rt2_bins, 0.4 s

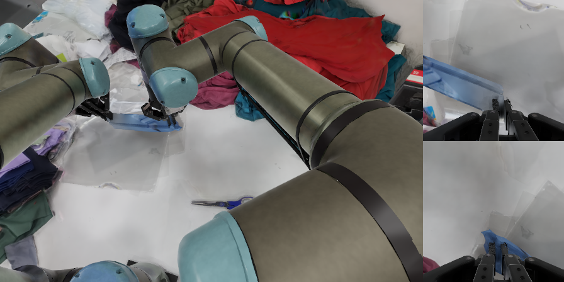R 429 326 118, -8 12 -99, -67 72 14, 9. L 408 522 117, 11 -17 -98, -42 89 -20, 9. Camera 76 0 756, 43 26 -86, 29 -95 -15

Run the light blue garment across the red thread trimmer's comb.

0 130 145 121 127 131 131 254 128 145 121 127 131 131 255
